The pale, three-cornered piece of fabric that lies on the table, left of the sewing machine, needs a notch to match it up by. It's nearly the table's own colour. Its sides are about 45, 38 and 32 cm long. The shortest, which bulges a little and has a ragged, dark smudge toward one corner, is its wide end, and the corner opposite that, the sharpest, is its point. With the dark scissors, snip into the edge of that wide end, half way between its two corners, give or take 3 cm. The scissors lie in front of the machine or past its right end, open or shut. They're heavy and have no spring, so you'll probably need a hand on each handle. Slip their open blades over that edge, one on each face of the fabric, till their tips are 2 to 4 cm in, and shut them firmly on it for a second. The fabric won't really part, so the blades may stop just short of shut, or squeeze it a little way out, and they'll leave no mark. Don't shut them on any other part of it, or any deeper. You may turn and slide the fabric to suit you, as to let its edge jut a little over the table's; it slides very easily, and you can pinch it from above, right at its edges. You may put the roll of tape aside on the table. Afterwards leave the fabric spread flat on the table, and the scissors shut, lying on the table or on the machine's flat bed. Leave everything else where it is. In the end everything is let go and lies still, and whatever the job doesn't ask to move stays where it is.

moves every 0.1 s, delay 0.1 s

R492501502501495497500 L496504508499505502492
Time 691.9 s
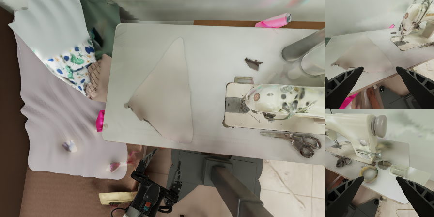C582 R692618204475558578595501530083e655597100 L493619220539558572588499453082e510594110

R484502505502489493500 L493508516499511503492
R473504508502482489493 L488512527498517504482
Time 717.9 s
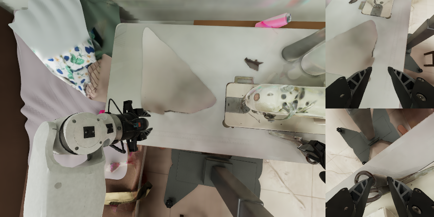C582 R619642222499600501426499567037e688557191 L478622249542590506513501401040e468545169

R501513501
R502510501e497498503
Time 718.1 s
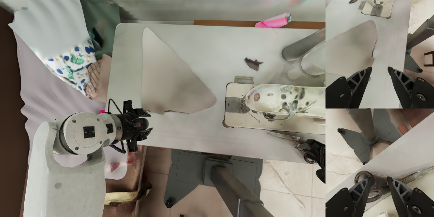C582 R619645222499600500426499567037e688557191 L478622249542590506513501401040e468545169

R501505501e498496503
R502502502
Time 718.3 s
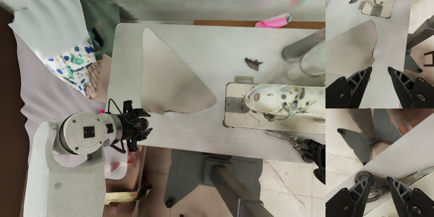C582 R619646222499600500426499567037e687557192 L478622249542590506513501401040e468545169

R501501502
R501501501
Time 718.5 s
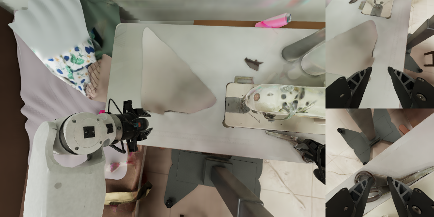C582 R619646222499600500426499567037e687557192 L478622249542590506513501401040e468545169

R501501501
R502501501
R501501501
hold
R501501501500501499514
R501501500500501499512
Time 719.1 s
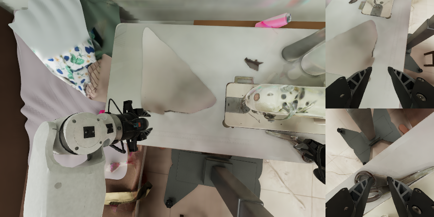C582 R619646222499600501426499568037e687557192 L478622249542590506513501401040e468545169

R501501500500500500510
hold
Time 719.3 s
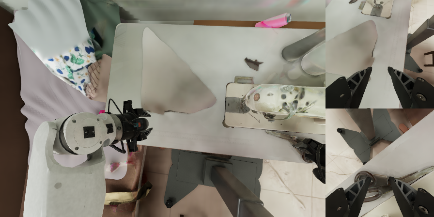C582 R619646222499600501427499568047e687557192 L478622249542590506513501401040e468545169

hold
hold
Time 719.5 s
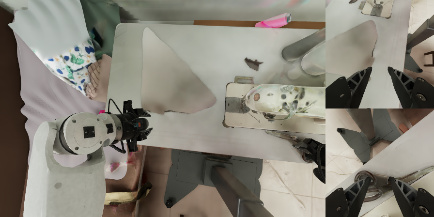C582 R619646222499600501427499568047e687556192 L478622249542590506513501401040e468545169

R499488499
R499476500
R503461498
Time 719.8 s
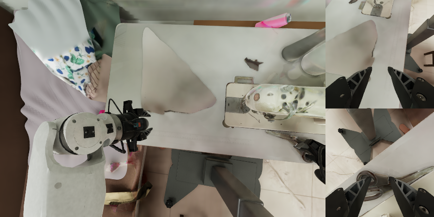C582 R619642222500600500427500568047e688555192 L478622249542590506513501401040e468545169

R507452494
R508456492
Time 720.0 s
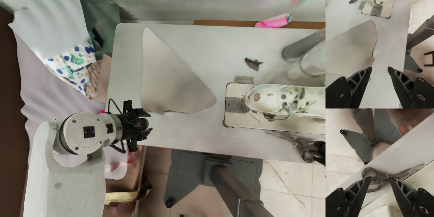C582 R621633220500600500427500568047e690551190 L478622249542590506513501401040e468545169

R509464491
R508475492e509479491
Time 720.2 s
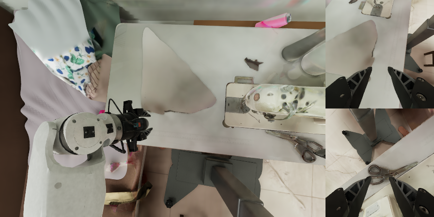C582 R623626218500600500427500568047e693547188 L478622249542590506513501401040e468545169

R505481495e506479494
R504491498
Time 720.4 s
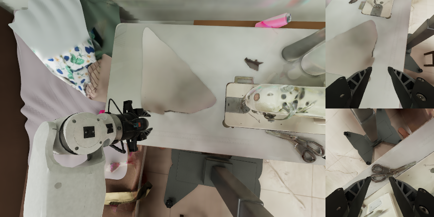C582 R623623217499600500427499568047e694545186 L478622249542590506513501401040e468545169

R502497499
hold
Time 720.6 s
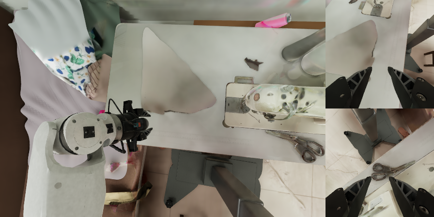C582 R624621217499600501427499568047e695543186 L478622249542590506513501401040e468545169

hold
hold
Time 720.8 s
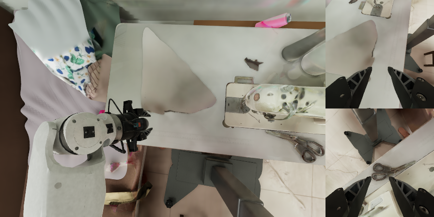C582 R624621217499600501427499568047e695543186 L478622249542590506513501401040e468545169

hold
hold
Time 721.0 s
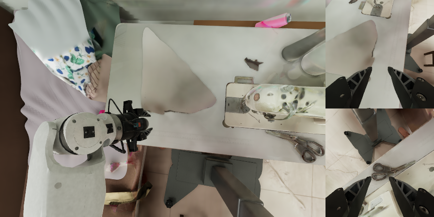C582 R624621217499600501427499568047e695543186 L478622249542590506513501401040e468545169

hold
hold
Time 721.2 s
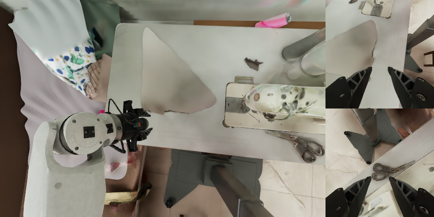C582 R624621217499600501427499568047e695543186 L478622249542590506513501401040e468545169

hold
hold
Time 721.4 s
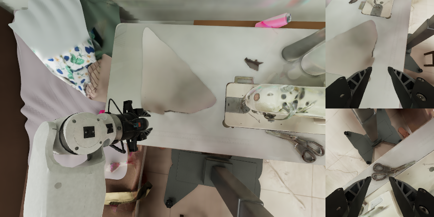C582 R624621217499600501427499568047e695543186 L478622249542590506513501401040e468545169

hold
hold
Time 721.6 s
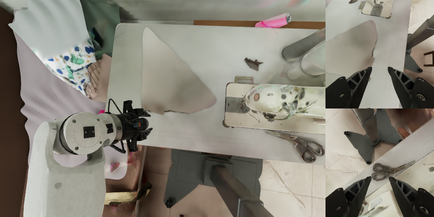C582 R624621217499600501427499568047e695543186 L478622249542590506513501401040e468545169

hold
hold
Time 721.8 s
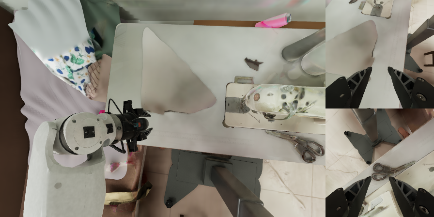C582 R624621217499600501427499568047e695543186 L478622249542590506513501401040e468545169

done
